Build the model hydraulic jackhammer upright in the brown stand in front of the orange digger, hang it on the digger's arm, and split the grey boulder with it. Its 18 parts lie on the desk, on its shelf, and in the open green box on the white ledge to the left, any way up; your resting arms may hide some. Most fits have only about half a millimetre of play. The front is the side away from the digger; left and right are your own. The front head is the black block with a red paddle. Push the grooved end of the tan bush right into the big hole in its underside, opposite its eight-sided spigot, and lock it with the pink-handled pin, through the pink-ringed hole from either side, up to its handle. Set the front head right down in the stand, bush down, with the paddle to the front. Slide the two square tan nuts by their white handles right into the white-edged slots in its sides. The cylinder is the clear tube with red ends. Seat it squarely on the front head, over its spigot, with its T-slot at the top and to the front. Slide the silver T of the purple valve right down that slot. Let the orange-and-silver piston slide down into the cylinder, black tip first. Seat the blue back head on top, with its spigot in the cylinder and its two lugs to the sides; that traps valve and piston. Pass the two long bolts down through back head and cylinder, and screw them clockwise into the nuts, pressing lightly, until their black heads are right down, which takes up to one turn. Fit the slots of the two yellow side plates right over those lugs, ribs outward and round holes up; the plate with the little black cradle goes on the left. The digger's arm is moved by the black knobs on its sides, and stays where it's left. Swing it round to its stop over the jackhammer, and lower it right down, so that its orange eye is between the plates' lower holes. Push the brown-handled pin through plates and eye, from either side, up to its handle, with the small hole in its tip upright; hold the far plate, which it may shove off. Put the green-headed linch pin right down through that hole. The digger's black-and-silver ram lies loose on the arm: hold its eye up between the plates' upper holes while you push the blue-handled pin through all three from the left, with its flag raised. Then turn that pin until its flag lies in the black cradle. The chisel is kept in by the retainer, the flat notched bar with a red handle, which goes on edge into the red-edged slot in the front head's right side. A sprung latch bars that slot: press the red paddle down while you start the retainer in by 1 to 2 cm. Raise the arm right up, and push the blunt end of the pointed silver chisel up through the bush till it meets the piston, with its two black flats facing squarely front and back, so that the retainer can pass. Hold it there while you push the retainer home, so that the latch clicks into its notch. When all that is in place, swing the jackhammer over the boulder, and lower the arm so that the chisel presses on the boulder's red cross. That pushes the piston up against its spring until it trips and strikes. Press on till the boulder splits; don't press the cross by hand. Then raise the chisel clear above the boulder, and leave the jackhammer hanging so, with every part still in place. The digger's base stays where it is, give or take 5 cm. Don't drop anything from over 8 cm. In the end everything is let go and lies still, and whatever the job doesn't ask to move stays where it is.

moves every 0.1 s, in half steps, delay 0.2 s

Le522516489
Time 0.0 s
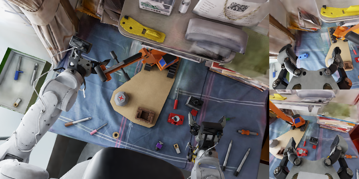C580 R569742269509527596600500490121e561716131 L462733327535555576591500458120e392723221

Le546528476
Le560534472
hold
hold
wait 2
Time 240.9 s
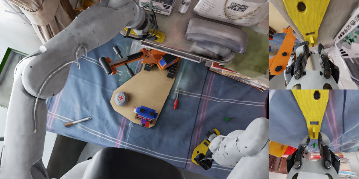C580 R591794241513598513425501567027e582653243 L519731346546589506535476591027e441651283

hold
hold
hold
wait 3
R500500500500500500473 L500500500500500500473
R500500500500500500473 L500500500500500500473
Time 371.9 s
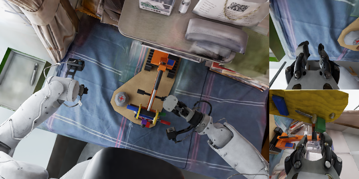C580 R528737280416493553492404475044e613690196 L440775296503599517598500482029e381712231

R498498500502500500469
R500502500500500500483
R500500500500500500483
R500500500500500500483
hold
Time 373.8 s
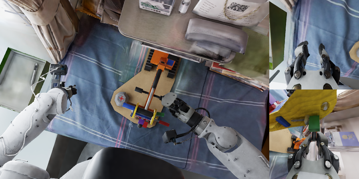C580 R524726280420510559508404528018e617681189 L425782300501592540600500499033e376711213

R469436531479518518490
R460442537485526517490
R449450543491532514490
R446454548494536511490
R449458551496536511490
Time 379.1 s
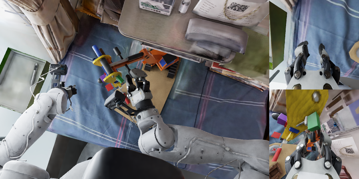C580 R496712301466520592557427537040e595693228 L425782300501591540600500499033e381715209

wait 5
Le520516486
Le541532471
Le552538465
Le557536468
Le559534470
Le562532473
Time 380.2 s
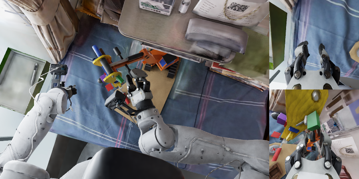C580 R496712301466520592557427537040e595693228 L425782300500591540600500498033e388720205

Le565528477
Le565526481
Le568524484
Le571520488
L501498504e571518490
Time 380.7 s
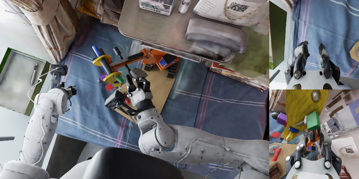C580 R496712301466520592557427537040e595693228 L425783300500592540600500498033e404727198

L501498504e566514493
hold
hold
hold
hold
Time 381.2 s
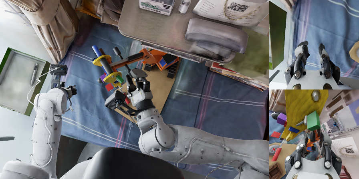C580 R496712301466520592557427537040e595693228 L425782300501592540600500499033e417731196

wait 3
R505498483 L471496500498498500500
R511494465 L441490500498496500500
R516494456 L423488503498494502500
R520506459505496493500 L423490501
R523516461510494488500 L423492501496496501500
R525526462509492486500 L423492501496496501500e447486509
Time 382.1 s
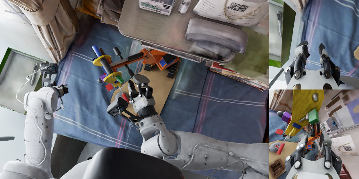C580 R499711295466519592557426537040e598693224 L415780301500592539600500501033e413730197

R522530467511490485500 L424492507e440484514
R523536473513490483500 L420494510496500503500
R523540475513492481500 L422498510
R524540477513492481500 L426496517498502500500
R522540475513490483500 L426498519498504500500e440474524
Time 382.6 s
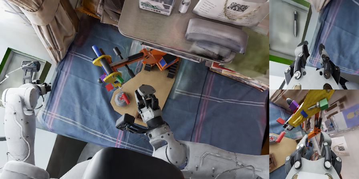C580 R504716287461513591544416531040e605691216 L397779302499593536600500502033e402727200

R522538477513492483500 L427498521498504500500e434470526
R516542478513492481500 L430520518491510504500
R510542478514490479500 L440540518486516503500
R507538482513490481500 L455536521490514500500
R501538484513490483500 L475548517488514500500e465476548
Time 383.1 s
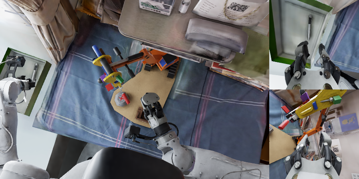C580 R508724281455507589527406522040e608691209 L379781306501595532600500495033e390722208

R494540483514490481500 L491564514484520501500e471476557
R493538485511492484500 L496564509482520504500
R481542486514490481500 L499534506490508502500
R470546484520486476500 L501508504
R466550482518486476479
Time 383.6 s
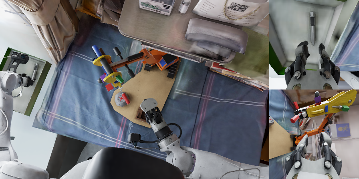C580 R507732277448504585511401511040e608693208 L375794310504598520598500481033e384718220

R471542486514488481479 Le485488499
R473536489513490485486 Le484486499
R485522495508496490500 L497502496
R487518495505496493481 L501502496
R486516493507494493481 L500502498
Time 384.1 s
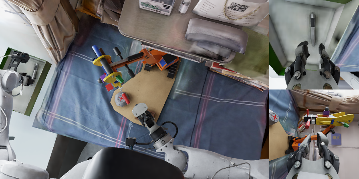C580 R501741274440501580493400496020e604698212 L375794311504598520598500481033e383717221

R486518493506494491491
R489516494505496493500
R489514494505496495500
R489516494505496493500 Le487488498
R489516494505496493500 Le485488499
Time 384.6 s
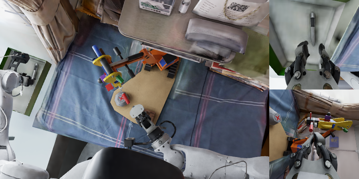C580 R498744273437501578488401491000e602699214 L375794310504598520598500481033e383716221

R491510496505498495500 L497502496
R495506497 L501502496
R498504498e496496509
Re498496509
hold
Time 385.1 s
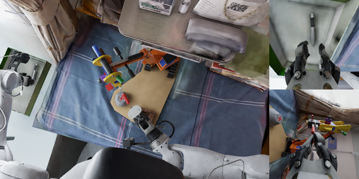C580 R496747273436501577484402487000e600701215 L375794310504598520598500481033e381715221

hold
hold
L498514502488500502494
L496526503478500504494
L500524508480500504500
L500514508486500503500
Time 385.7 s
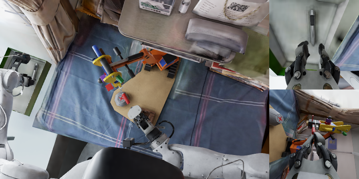C580 R496747273436501577484402487000e600700216 L374797309503599514598500481030e382715224

L501512506492500502500
L501512506e496490519
L502514502498500500500e495490515
L496514501496502503500
L500514502496500501500
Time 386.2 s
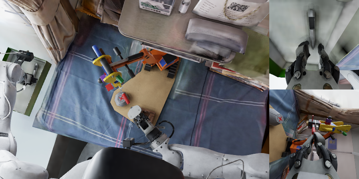C580 R496747273436501577484402487000e600700216 L375801310501600505598500482028e384714232

L501510504
L503504504
hold
hold
hold
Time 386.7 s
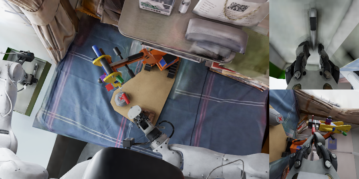C580 R496747273436501577484402487000e600700216 L374803310501600503598500482028e384714235

L502500502500502500472
L500500502500502500472
L500500500500500500484
L500500500500500500488
L500500500500500500488
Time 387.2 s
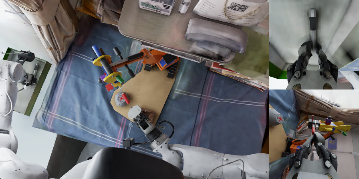C580 R496747273436501577484402487000e600700216 L374803311501600503598500481012e385714235

L500500500500500500488
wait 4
Le522520500
Le547538499
L504500501e551536502
L506500501
L504500501
hold
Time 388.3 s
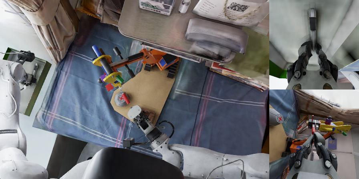C580 R496747273436501577484402487000e600700216 L374803310500600503598501481012e391719234

hold
L498470500510500498490
L497442496520498496490
L495420487526490497490
L498412478526482499490e470494404
L517414472528478498490e477494398
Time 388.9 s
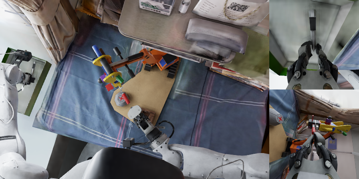C580 R496747273436501577484402487000e600700216 L375795311503599512599500483012e390721227

L532420467527478501490
L555454469518484500490
L566482472512492500490
L573496475510496498490e506496450
L545500483e485486468
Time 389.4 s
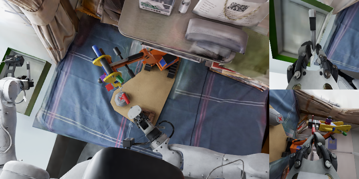C580 R496747273436501577484402487000e600700216 L382778305499594533600501500012e390722206

L545502483506504501490
L560500484510504500490
L579500478512506498490
L548500486508504498490e503494473
L549500488511510496490e500490469
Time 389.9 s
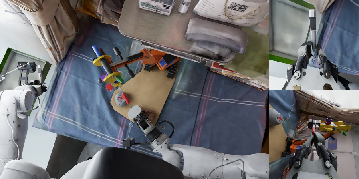C580 R496747273436501577484402487000e600700216 L397777301500591541600500500012e392721196

L559498490518518496490
L560502484514518497490
L556502487515520495490
L562498492521526494490
L565500489523528493490
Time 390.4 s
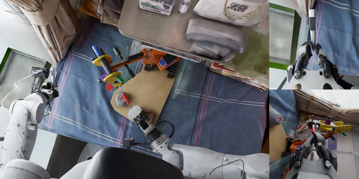C580 R496747273436501577484402487000e600700216 L411777299508585552599498488012e394719188

L563500489523528493490
L563502487523528493490
L563504489521528492490
L565508489520528490490
L564508493522526489490
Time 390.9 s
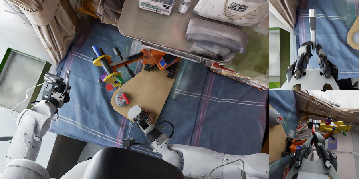C580 R496747273436501577484402487000e600700216 L427775298528570566593497463012e394716181

L566512493522526485490
L568512494521526483490
L567512499523524483490
L568512503523522481490
L568516503520522480490
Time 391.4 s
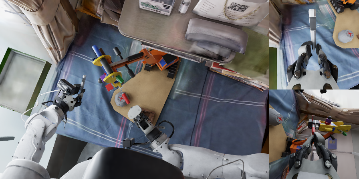C580 R496747273436501577484402487000e600700216 L444776297551550570581497442012e394716182

L568514505520522478490
L568516505522522477490
L566516505522522479490
L568516505520522480490
L567514507520522478490
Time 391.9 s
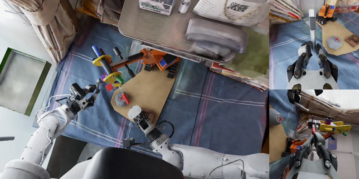C580 R496747273436501577484402487000e600700216 L461778298572524565568496426012e396722192

L542510506512512487490
L535510509507508493490
L536504509508508490490
L539504511508510490490
L530504508507508493490
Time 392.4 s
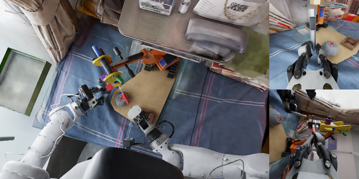C580 R496747273436501577484402487000e600700216 L473781299582505557557498418012e401727204

L524502509504504497490
L520502510
L516500509
L514500507
L514500507
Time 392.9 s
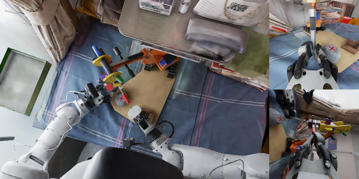C580 R496747273436501577484402487000e600700216 L479781301585500553553499415012e405730211

L514498509
L510498508
L505500505
hold
hold
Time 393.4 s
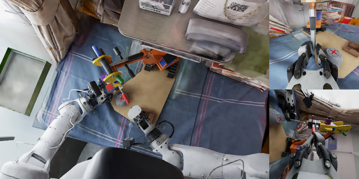C580 R496747273436501577484402487000e600700216 L482781303585500553553499415012e407730213

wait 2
L502492502503502495490
L505484503505502493490
L503486504
L502488500
L500490500
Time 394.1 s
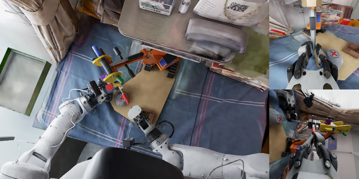C580 R496747273436501577484402487000e600700216 L483780303585497553553499415012e407731214

L498492500502500498490
L496492501
L498492500
L498494500
hold
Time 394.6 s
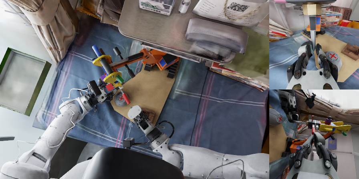C580 R496747273436501577484402487000e600700216 L483777303585495552552499415012e407730213

L496502499
L496502499
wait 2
L498490500
L500478500
L502470500
L502470498
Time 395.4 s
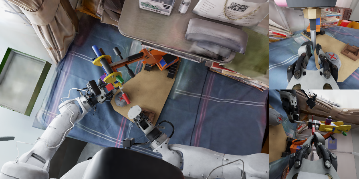C580 R496747273436501577484402487000e600700216 L483776303585495552552499415012e406730212

L500470498
L500470498
L500470500
L500470500
L500478500
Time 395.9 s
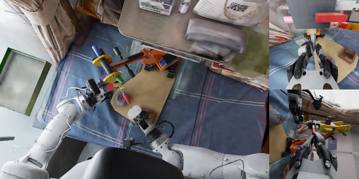C580 R496747273436501577484402487000e600700216 L483769303585496552552499415012e404729209

L500484502
hold
hold
hold
L500494500
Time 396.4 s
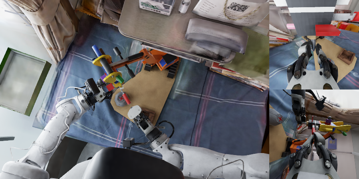C580 R496747273436501577484402487000e600700216 L483766303585495552552499415012e403729207

L500490500
L500488500
L500488500
L500494500
L500494502
L502494502
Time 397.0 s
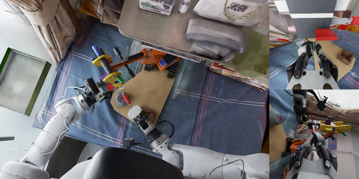C580 R496747273436501577484402487000e600700216 L483764303585496552552499415012e402728206

L502494502
L502494502
L500494502
L500494502
L500496502
L502496502
L502496502
L500496502
L500496502
L500496502
R500502510 L502496502
R498502519 L502496502
R497500517 L500496502
R496498513 L500496502
R494498511 L502496502
R493498514 L502496502
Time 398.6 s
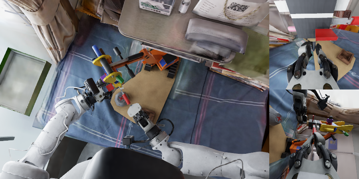C580 R496748275436501577483402487000e599700217 L483764303585496552552499415012e402728206

R493498514 L500496502
R493498514 L502496502
R493498514 L502496502
R496498509 L502496502
R499498504 L502496502
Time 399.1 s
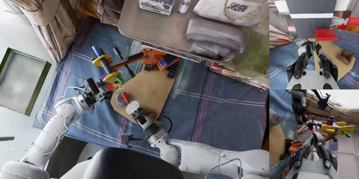C580 R494748278436501577484402488000e598701219 L483764303585496552552499415012e402728206

L502496502
L502496502
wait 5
R494500511
R488500521
R491498516
R493500514
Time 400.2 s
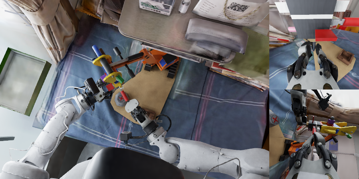C580 R493747280436501577484402488000e597701220 L483764303585495552552499415012e402728206

R493502514
R491500514
R494500509
R494500509
R494500511
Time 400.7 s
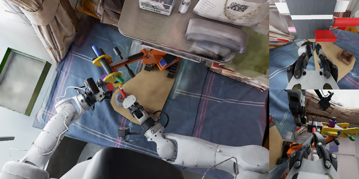C580 R491747283436501577484402487000e594701222 L483764303585495552552499415012e402728206

R494500511
R494500511
R497500507
R501498504
hold
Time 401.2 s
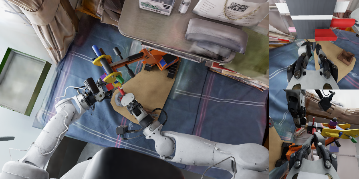C580 R489747285436501576484402487000e593702224 L483763303585495553553499415012e402728206

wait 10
L500500498500502500516
L500500498500502500516
L500502500500500500513
L497502505
L495502505
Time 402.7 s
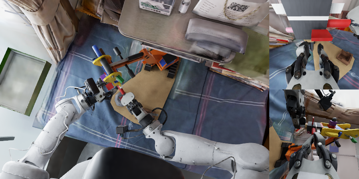C580 R489747286436501577484402487000e593701224 L483763302586495551551499414026e402728206

L495502505
L495502505
L495502505
L495502503
L496502503
L496502503
L496502503
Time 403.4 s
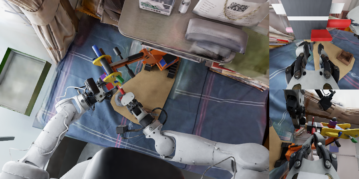C580 R489747286436501577484402487000e593701224 L483763303585495552552499414027e402728206

L496502503
L496502503
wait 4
R516496480495502503500 L476504484
R535492460491506508500 L453506471
R531482469485510517500 L442518465497512507500
R516474487479514527500 L442530467495524513500
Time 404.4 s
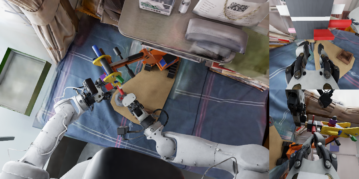C580 R492747284437501578485402489000e594701222 L480763302585494552552499415027e400727207

R508462498477518529500 L444536477496528519500
R506460501479518529500 L451536481496530519500
R506448507479516529500 L455534480495532517500
R507440513477516529500 L456536482496532519500
R508426519480516531514 L456536484496530519495e460464567
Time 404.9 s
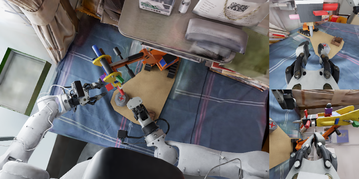C580 R496740281448504585506401509000e598701218 L467770295594506533533501405027e389721212

R507420523481516528514 L458532484497528517495e467464568
R503442516489510518512 L471524487498520513500
R501446514491510516518 L475524487496518511500
R506450517487512517516 L474524485496520511500
R499440516489510518510 L471524489496518513500e491476547
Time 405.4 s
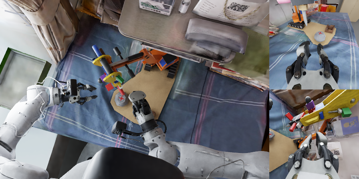C580 R498726285459510591529407523017e599699218 L458776291598518511510502401023e382714226

R498462509494504511500 L482514493498512509500e491478535
R497468507496504509515 L493508495499506504500
R500472508494504509515 L499504496
R498468509496504511510 L499504496
R499472506498504509500 L499504496
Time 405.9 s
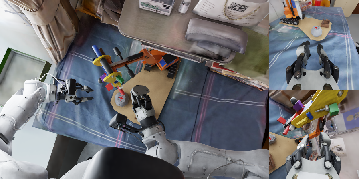C580 R499718288464514592541413529038e599697220 L453779290597524500500501400023e380711233

R499476504497504507500 L499504496e492488512
R499478504497502507500 L501504496e493486514
R497478505497502507500 L498508492
R499478504497502507500 L499506494
R498480502499502506500 L499504496
